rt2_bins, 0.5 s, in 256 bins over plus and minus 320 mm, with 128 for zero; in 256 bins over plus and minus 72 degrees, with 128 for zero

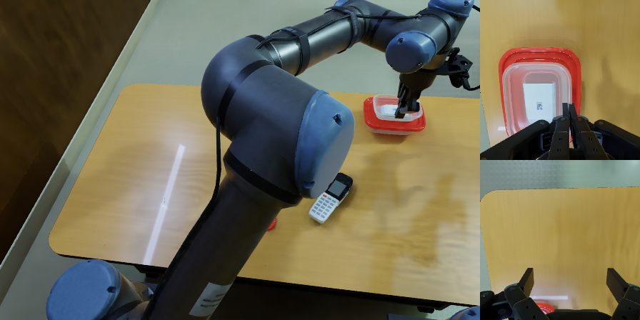R 518 -520 165, 0 0 -100, -100 2 0, 88. L 568 -289 84, 0 0 -100, -100 1 0, 2. Camera -105 2 760, 58 13 -81, 14 -99 -7

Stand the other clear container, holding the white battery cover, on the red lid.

0 128 128 128 128 128 128 0 128 128 131 128 128 128 218
